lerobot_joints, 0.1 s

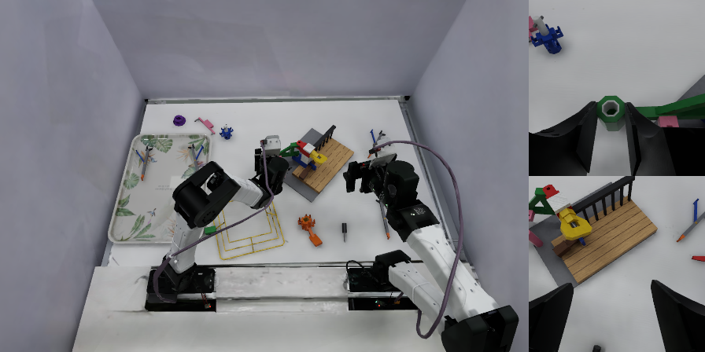R joints 14 41 32 -12 0 0, 279 -233 202, 90 23 -38, 25 -97 0, 82. L joints -47 118 56 44 -55 -11, 419 52 84, 97 15 -19, 14 -99 -6, 28. Camera -173 54 959, 50 0 -87, -1 -100 0
{"right_j1.pos": 14.0, "right_j2.pos": 41.1, "right_j3.pos": 32.0, "right_j4.pos": -12.4, "right_j5.pos": -0.1, "right_j6.pos": -0.1, "right_grip.pos": 99, "left_j1.pos": -47.2, "left_j2.pos": 117.9, "left_j3.pos": 56.0, "left_j4.pos": 44.4, "left_j5.pos": -54.7, "left_j6.pos": -10.8, "left_grip.pos": 34}

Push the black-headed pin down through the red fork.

{"right_j1.pos": 14.0, "right_j2.pos": 41.1, "right_j3.pos": 32.1, "right_j4.pos": -12.4, "right_j5.pos": -0.1, "right_j6.pos": -0.1, "right_grip.pos": 100, "left_j1.pos": -47.8, "left_j2.pos": 118.8, "left_j3.pos": 56.0, "left_j4.pos": 46.5, "left_j5.pos": -55.4, "left_j6.pos": -9.1, "left_grip.pos": 0}
